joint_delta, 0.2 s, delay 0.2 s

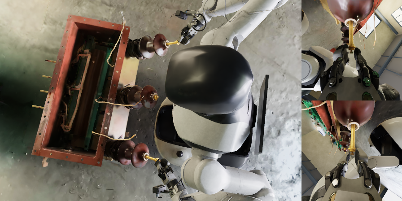R joints -24 41 -26 -116 63 -17 45, 134 -397 916, 52 59 -62, -64 -21 -74, 16. L joints 147 -89 -126 -124 -26 20 -72, 137 256 915, 62 -68 -39, 66 18 73, 16. Camera 198 162 2134, 3 -17 -99, -98 -18 0

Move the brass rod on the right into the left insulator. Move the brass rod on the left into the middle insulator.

R437566587413491594550484 L574558425509419468446484
